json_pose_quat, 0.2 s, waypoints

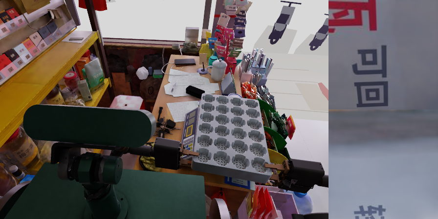R 325 -417 131, 10 100 0, 0 0 100, 52. L 350 -167 131, -10 -100 0, 0 0 100, 52. Base. Camera -81 -110 772, 73 9 -68, 11 -99 -2
{"right": {"position": [0.325, -0.417, 0.131], "rotation": [0.035, 0.034, 0.708, 0.705], "gripper": 0.052}, "left": {"position": [0.350, -0.167, 0.131], "rotation": [0.707, 0.706, -0.035, -0.034], "gripper": 0.052}, "base": [0.000, 0.000, 0.000]}

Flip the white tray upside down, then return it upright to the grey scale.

{"right": {"position": [0.325, -0.417, 0.129], "rotation": [0.035, 0.034, 0.707, 0.705], "gripper": 0.011}, "left": {"position": [0.350, -0.167, 0.129], "rotation": [0.706, 0.706, -0.035, -0.033], "gripper": 0.011}}
